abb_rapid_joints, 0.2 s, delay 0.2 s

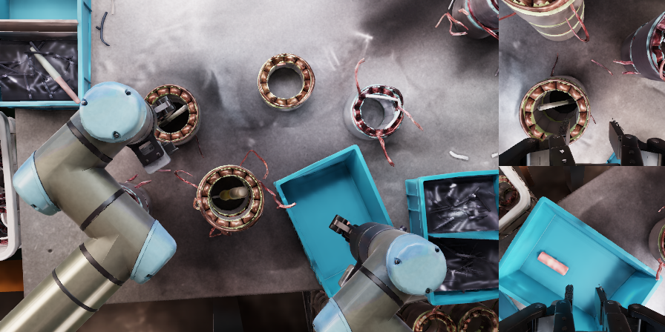R joints 46 -93 110 -107 -90 -11, 419 -525 207, 0 0 -100, 53 85 0, 26. L joints 45 -53 56 -94 -90 -77, 622 -131 212, 0 1 -100, -54 84 0, 46. Camera 560 -254 1158, -1 -8 -100, 0 -100 8
T_ROB_R: MoveAbsJ [46.2,-93.1,109.8,-107.1,-90.4,-11.0], vmax, fine, tool0;
T_ROB_R: g_MoveTo 26.1;
T_ROB_L: MoveAbsJ [44.5,-52.7,56.1,-94.1,-89.8,-77.1], vmax, fine, tool0;
T_ROB_L: g_MoveTo 46.1;

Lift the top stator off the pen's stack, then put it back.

T_ROB_R: g_MoveTo 26.4;
T_ROB_L: MoveAbsJ [44.5,-52.0,56.0,-94.7,-89.8,-80.8], vmax, fine, tool0;
T_ROB_L: g_MoveTo 45.8;
